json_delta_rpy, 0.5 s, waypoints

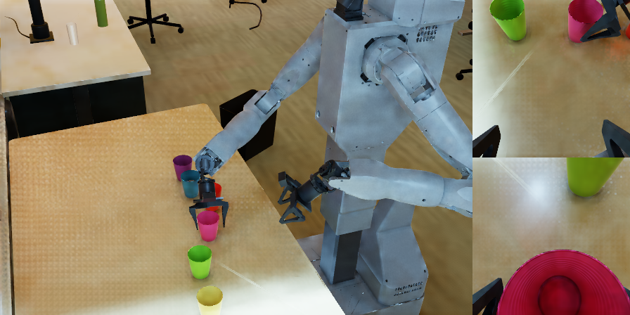R 613 148 60, 10 70 -71, 99 -17 -2, 88. L 415 298 194, 65 -24 -72, -34 -94 1, 89. Base. Head 0 55. Camera 951 1522 1306, -25 -79 -56, -95 30 0

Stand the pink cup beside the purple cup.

{"right": {"position": {"x": 1.6, "y": 1.3, "z": 1.7}, "rotation": {"roll": 0.1, "pitch": -0.6, "yaw": -0.1}, "grip": 0.78}, "left": {"position": {"x": 0.1, "y": 0.0, "z": -0.3}}}
